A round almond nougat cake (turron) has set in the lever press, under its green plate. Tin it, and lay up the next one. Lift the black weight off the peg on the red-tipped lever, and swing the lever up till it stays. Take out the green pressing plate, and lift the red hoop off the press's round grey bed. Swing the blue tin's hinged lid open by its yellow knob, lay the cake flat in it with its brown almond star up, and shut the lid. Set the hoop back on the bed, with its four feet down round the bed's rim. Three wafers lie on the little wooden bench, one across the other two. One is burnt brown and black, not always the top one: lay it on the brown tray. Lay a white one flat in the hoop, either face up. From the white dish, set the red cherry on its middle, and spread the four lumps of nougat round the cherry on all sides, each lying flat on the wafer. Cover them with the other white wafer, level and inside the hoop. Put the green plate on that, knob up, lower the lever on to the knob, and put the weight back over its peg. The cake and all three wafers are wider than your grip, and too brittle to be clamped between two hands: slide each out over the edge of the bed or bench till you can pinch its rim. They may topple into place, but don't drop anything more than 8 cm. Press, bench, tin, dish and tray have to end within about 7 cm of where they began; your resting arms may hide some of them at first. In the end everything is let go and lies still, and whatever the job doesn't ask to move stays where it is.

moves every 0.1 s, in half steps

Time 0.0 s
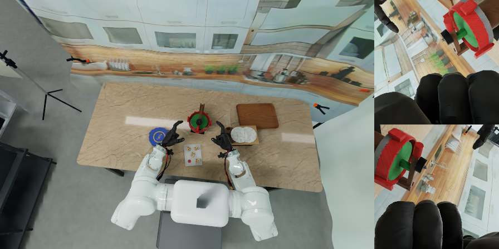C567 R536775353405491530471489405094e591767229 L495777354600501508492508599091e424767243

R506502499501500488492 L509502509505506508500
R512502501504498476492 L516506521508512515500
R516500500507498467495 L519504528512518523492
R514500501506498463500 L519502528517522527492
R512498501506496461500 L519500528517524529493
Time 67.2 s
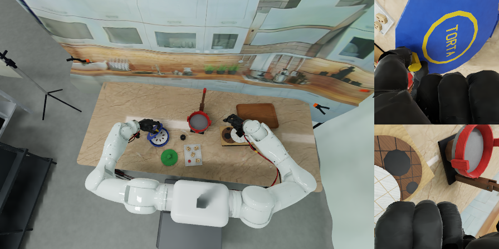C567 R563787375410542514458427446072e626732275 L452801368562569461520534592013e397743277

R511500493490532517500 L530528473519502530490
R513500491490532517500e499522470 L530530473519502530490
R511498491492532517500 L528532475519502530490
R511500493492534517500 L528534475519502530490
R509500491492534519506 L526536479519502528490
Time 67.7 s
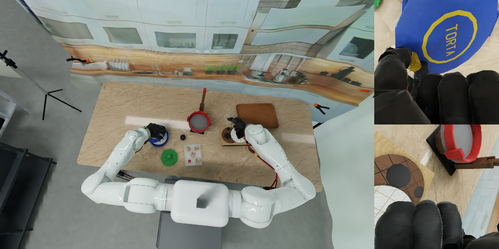C567 R567786374413530539456417466075e626737268 L458809363538590477512520597013e395742271

R507498491494534519506 L526538479517502529490
R509500491494532517505 L525540484517502529490
R505500491496528517500e502502484 L521536484516502525490
R504500496497518510500e505492491 L515524489510500515490
R506502495497516506500 L513522491507500513490
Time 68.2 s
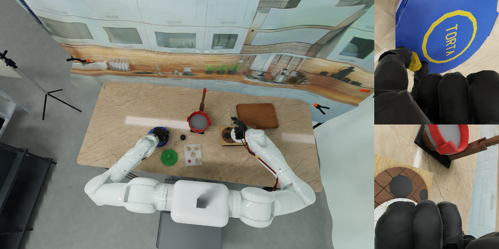C567 R569786373422521559461410481081e626739263 L461817361517598490509508599013e397745269

R506498497499518508500 L509522493507500513490
R502498498499516508500 L509520493505500512490
R502500498499514508500 L508518495505500510490
R500498498501514508500 L508516495505502510490
R502498498499514508500e502498496 L506516495505502510490
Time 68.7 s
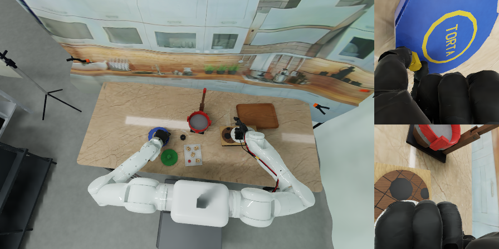C567 R571785372430517569465407487081e625740261 L463822360506600497509502600013e399748269

R498498498499506506500e502494500 L504510498
R502500500500506502505 L504510498502498504490
R502498500500508504505 L502512500503498508490
R500500498500506504500 L502508500
hold
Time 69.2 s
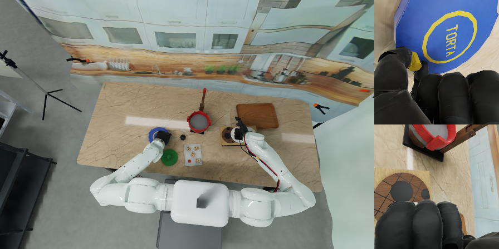C567 R571785372433515573467406490085e626740260 L463824360501600500508500600013e400750269

hold
hold
hold
R502502500500506504500 L500502500500500500517
R508504497501514508500 L500502500500500500518
R512508495499522512500 L500500500500500500513
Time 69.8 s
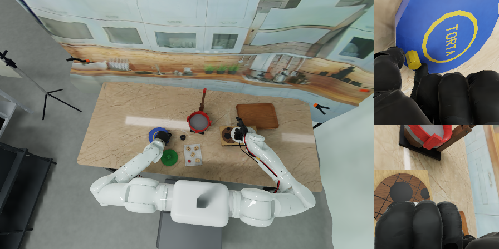C567 R573785372439512578471405492085e625741259 L463824359501600499508501600024e400750269

R513508493499528514500
R513506491501530514500 L498478500
R513506491500530516500 L498456500
R513504491500530516500 L500450498502516500500
R515500492502532516500 L503456494502530500500
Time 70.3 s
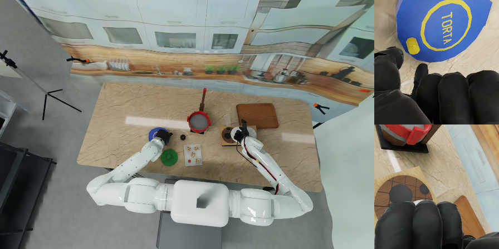C567 R577786370462505592482402498085e623744255 L465817358502600499516501599025e397746270

R511504491502532516500 L505470487502534502500
R511506491500530516500 L511478485502536502500
R505512493500530516505 L514486481502536502500
R502516498502530516505 L516490478502536502500
R496520498500526516500 L516494478500536502500
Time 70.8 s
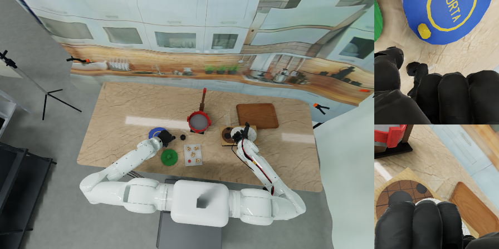C567 R580788369489500599496400500089e619751253 L469813353501600499548500588025e393739271

R496520498499522512500 L512494483500532502500
R498514500501514508500e476526496 L505496491502520500500
R496518498 L504498496502512500500
R500518498 L502500496500510502500
R500516500 L504498496500508502500
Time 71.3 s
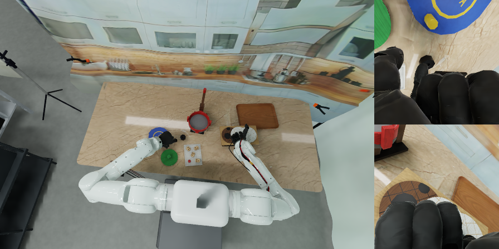C567 R579791369498500600501400500089e614756252 L471812351501600500561500579025e392737273

R500516500 L502498498500506500500
R500518498 L504498496500508500500
R498520498 L502498496500508500500
R498514498
R498512496
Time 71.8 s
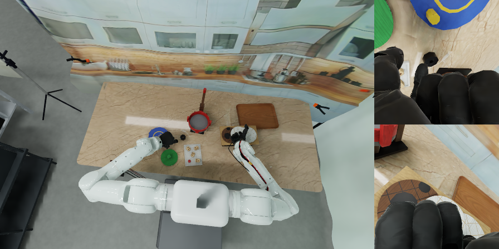C567 R580793370498498600501400498089e614756252 L472811350501600499565500576025e392737273

R498512496
R498512496
R498512496
R498512496
R498512496
R498512496
R497512494
R500512478 L505498493502508500500
R500512460 L513494487502518500500
R501512450 L518492480500526500500
R501512448 L518490480500532500500
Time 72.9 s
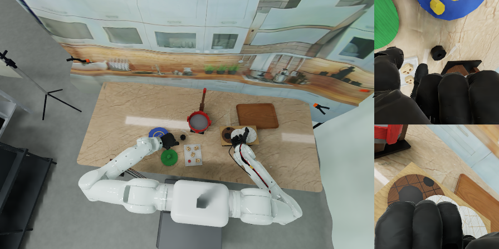C567 R580793363498498600501400498089e616753247 L475810346501600500576499565025e392736274

R501512448 L518490482500536500500
R501512450 L521490484502536500500
R501498450496500498496 L525490484502534500500
R501482448 L524490482500534498500
R508490439498500500479 L523488484502530498500
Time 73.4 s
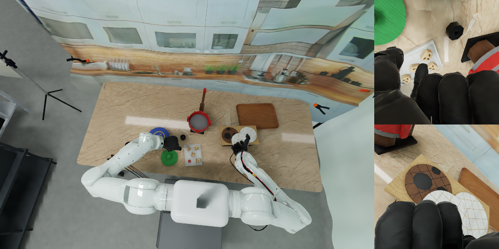C567 R580792353498500600501400500087e620747240 L479809341501600500592500539025e394738278

R518506432500500500481 L519490488502526500500
R519520430498502498494 L517492488500524500500
R520536438496502498481e510462461 L517492490500522498500
R521550446496502498481 L517492488502524498500
R525556447496502498494 L517492488502524498500
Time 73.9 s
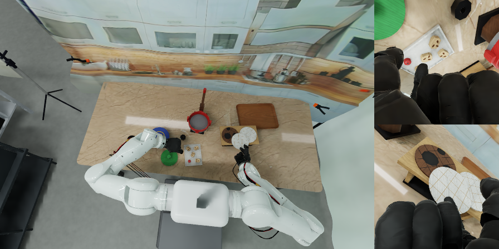C567 R585797337500499600501400499047e625736230 L483807336501600501599499515025e396739283

R517538464 L514494495500514498500e502488524
R516538480498502498489 L512494495500512500500e502486524
R515538492500502500489 L505494493500514502500
R513542491 L510494495500514500500
R511534493 L512496495502512498500
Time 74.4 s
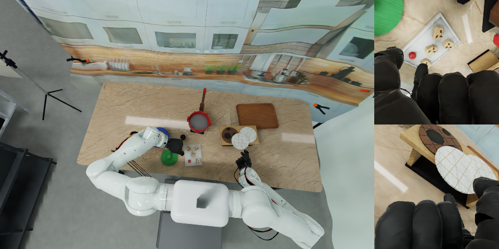C567 R589806333501500600501400500036e624736227 L485806334501600500600499502025e397738287

R509528493 L510496495502510498500e502488518
R506520495500502500500 L506498497500506500500e500484518
R502514504 L502498500500506502500
R501510510 L506496497
R501510512 L508496495500506500500
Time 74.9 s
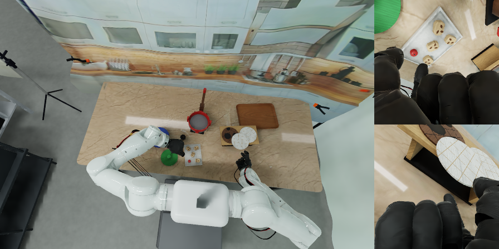C567 R590810334503500600501400500036e622739227 L486805333501600500600499497025e398736290

R501510512 L509496493500506498500
R501512512 L510496495500506498500e501486514
R501508508 L506498495e500484516
R498504504
hold
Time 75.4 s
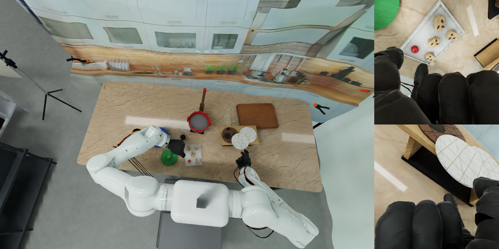C567 R590812336503500600501400500036e621741228 L487805332501600500600499493025e398734292

hold
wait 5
R499498514500500500493
R499496530500500500493
R502496540502502500493
R502498540502502500495
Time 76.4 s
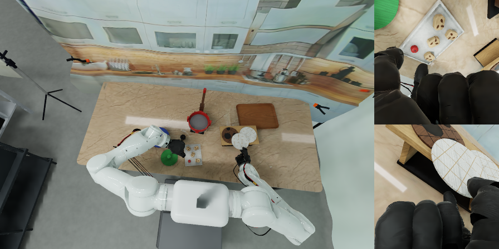C567 R590812341503500600501400500026e620744230 L487805332501600500600499493026e398734292

R501498528
R502498520
R501500510500500500476
R502500502500500500476
hold
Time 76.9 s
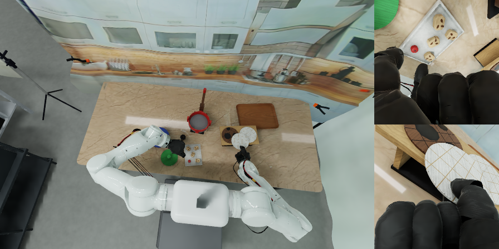C567 R590812345503500600501400500000e619747232 L487805332501600500600499493026e398734292

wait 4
R500484496
R499470494
R500462496
R502464496
R500478498
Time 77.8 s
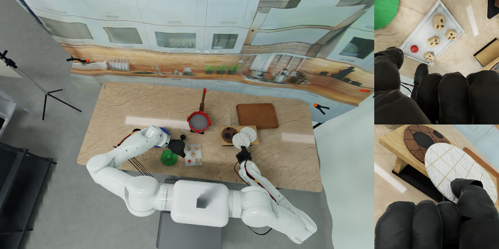C567 R590806343503500600501400500000e621742232 L487805332501600500600499493026e398734292

R500490500
hold
hold
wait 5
R490478505498498504500
R481456512495494509500
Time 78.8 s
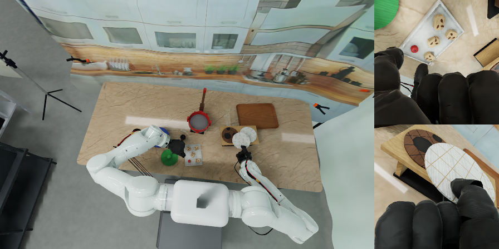C567 R589803343502502600504400502000e622742233 L487805332501600500600499493026e398734292

R453440531493486511500
R430434547491482511500
R427444551493482509500
R432458547497484506500
R436468542496486504500
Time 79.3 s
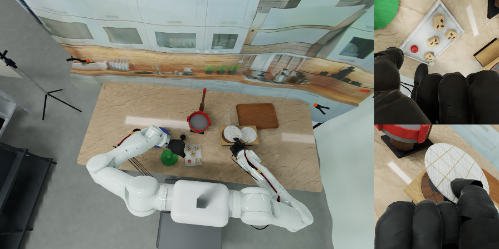C567 R574791352488511599509401512000e621747243 L487805332501600500600499493026e398734292

R455480531496490504500
R453482531496490502500
R445486533494488497500
R432482541496484498500
R453484531498488500500
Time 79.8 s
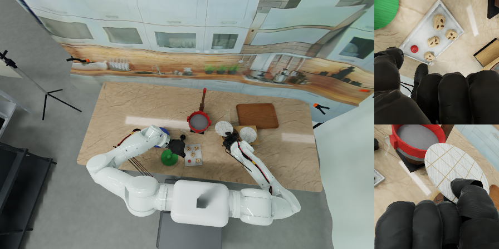C567 R561788360478515596507402517000e615755256 L487805332501600500600499493026e398734292

R453488531496490496500
R443492536493488491500
R430488543493484491500e467508592
R451490531495488492500e486492568
R453490531497488488500
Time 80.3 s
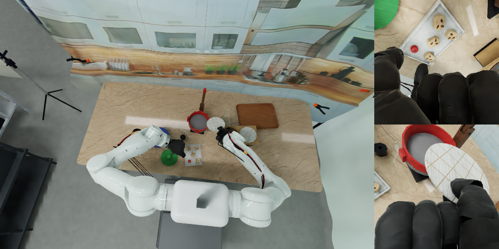C567 R550786367470524593497403524000e609756272 L487805332501600500600499493026e398734292

R443498536492488483500
R428496541492484483500e487442618
R457492530497490488500
R465494534498490482500
R447506535492488479500e472420603
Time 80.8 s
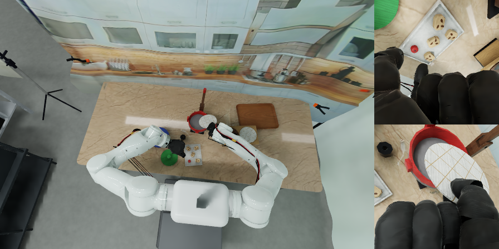C567 R536788374466535587482407531000e604746293 L487805332501600500600499493026e398734292

R446500539494486478500
R454504543495486474500
R453520535492488475500e437438574
R459518532494490478500
R476506522499494488500
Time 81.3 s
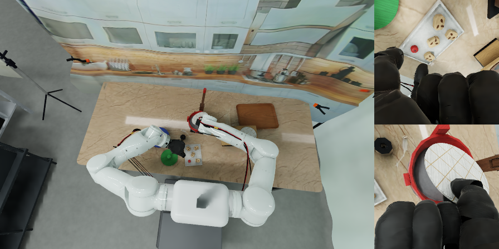C567 R526791382465547581463413534000e592732311 L487805332501600500600499493026e398734292

R485516511497496492500e474470525
R491524509497498492500e476468522
R495520513501498490500
R493518509499498494500
R492512505
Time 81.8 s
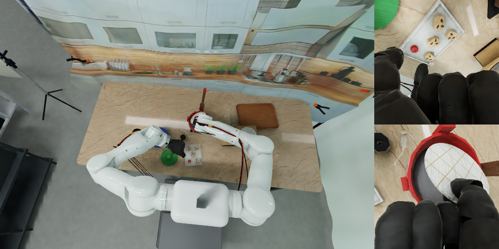C567 R524795384467550580458416535000e587728315 L487805332501600500600499493026e398734292

R496512502e491470513
R496516500e491464515
R503510508
R499512506
R496514502
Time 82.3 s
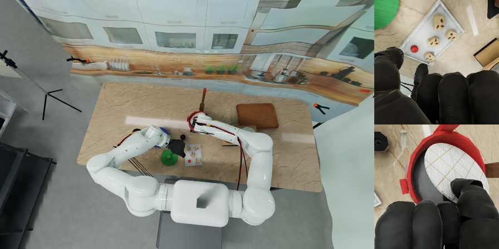C567 R523798385466550580458416535000e585725317 L487805332501600500600499493026e398734292

R498510500e493484507
R498506500e495480507
R500498504
hold
hold
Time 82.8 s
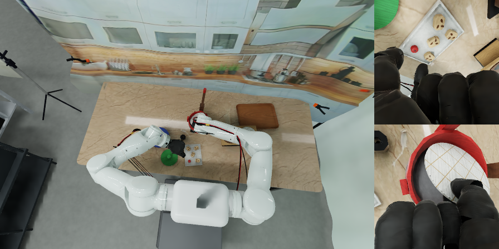C567 R523799385466550580458416535000e584723318 L487805332501600500600499493026e398734292

hold
R498500500500500500516
R500500500500500500516
R500500500500500500510
hold
hold
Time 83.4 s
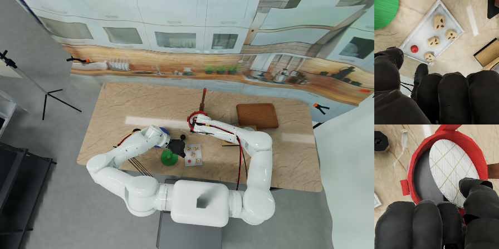C567 R523799385466550580458416535013e585722318 L487805332501600500600499493026e398734292

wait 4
R509494487
R516486474
R521482468
R519482466e526462499
R527468467504502502510e536450495
